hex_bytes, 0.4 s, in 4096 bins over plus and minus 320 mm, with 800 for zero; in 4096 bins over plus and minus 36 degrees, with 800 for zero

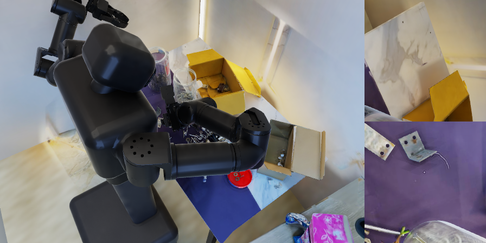R -61 1056 707, -17 86 48, 94 0 33, 26. L -267 850 1110, 81 59 -1, 1 -3 -100, 26. Camera 1097, -1 83 55, 100 1 0

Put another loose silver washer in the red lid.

7C37FD858800800800BA0800800800800800800B9F
